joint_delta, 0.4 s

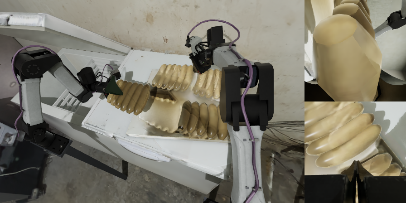R joints 19 144 120 -26 -29 -30, 551 -137 403, 37 64 -67, 87 -50 0, 0. L joints -15 129 39 78 65 -82, 302 144 422, 17 -98 -9, 5 -8 100, 39. Camera -10 -260 980, 46 36 -81, 38 -91 -19

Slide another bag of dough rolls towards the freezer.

R499525522488516512500 L500505504515484500461
